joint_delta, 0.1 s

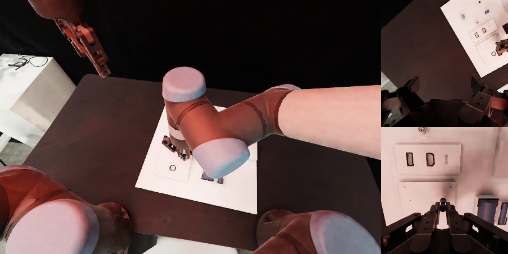R joints -150 -94 139 -133 -88 40, 219 40 60, -6 1 -100, -17 -99 0, 11. L joints -205 -117 115 -89 -89 18, 332 248 309, 2 1 -100, -67 -74 -2, 85. Camera 26 23 548, 52 0 -85, 3 -100 2

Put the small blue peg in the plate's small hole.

R482514485533523480489
